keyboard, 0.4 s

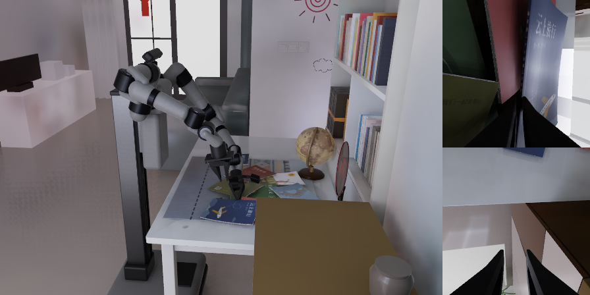R 9 593 1299, 17 99 -2, 98 -17 -10, 21. L 73 815 1569, 3 60 -80, -18 -78 -59, 6. Camera 845, 0 34 94, 100 0 0

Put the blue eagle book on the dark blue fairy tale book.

L> a4 r58 s13 x6
